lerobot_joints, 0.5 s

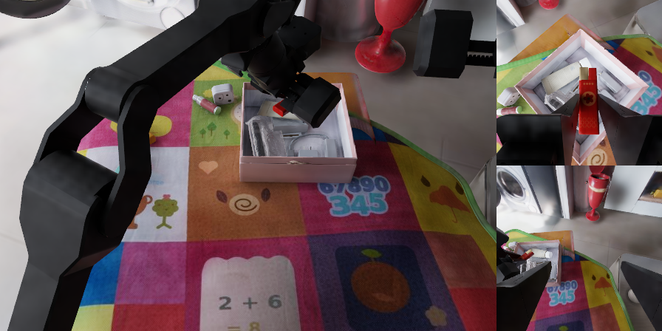R joints -10 70 75 -43 -1 -1, 351 -290 303, 78 -12 -61, -15 -99 0, 86. L joints -33 135 129 -53 7 14, 474 -101 139, 37 -38 -85, -75 -66 -3, 18. Camera -18 -5 572, 63 -3 -78, -5 -100 0
{"right_j1.pos": -9.7, "right_j2.pos": 69.8, "right_j3.pos": 75.5, "right_j4.pos": -43.4, "right_j5.pos": -0.8, "right_j6.pos": -0.8, "right_grip.pos": 100, "left_j1.pos": -32.9, "left_j2.pos": 134.8, "left_j3.pos": 129.2, "left_j4.pos": -53.4, "left_j5.pos": 6.8, "left_j6.pos": 14.2, "left_grip.pos": 21}

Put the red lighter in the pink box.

{"right_j1.pos": -9.7, "right_j2.pos": 69.8, "right_j3.pos": 75.5, "right_j4.pos": -43.4, "right_j5.pos": -0.8, "right_j6.pos": -0.8, "right_grip.pos": 99, "left_j1.pos": -33.0, "left_j2.pos": 136.7, "left_j3.pos": 126.8, "left_j4.pos": -50.9, "left_j5.pos": 7.0, "left_j6.pos": 14.1, "left_grip.pos": 0}
